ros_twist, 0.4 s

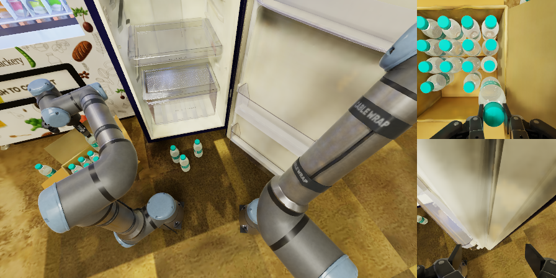R 151 -451 723, 48 1 -88, -1 -100 -2, 88. L 312 643 291, 0 0 -100, 61 79 0, 30. Camera -179 -5 1087, 52 4 -85, 5 -100 -1

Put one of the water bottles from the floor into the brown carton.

right_twist: {linear: {x: 0.000, y: 0.000, z: 0.000}, angular: {x: 0.00, y: 0.00, z: 0.00}}
right_gripper: {position: 0.088}
left_twist: {linear: {x: -0.001, y: 0.002, z: -0.141}, angular: {x: 0.00, y: 0.00, z: 0.00}}
left_gripper: {position: 0.020}
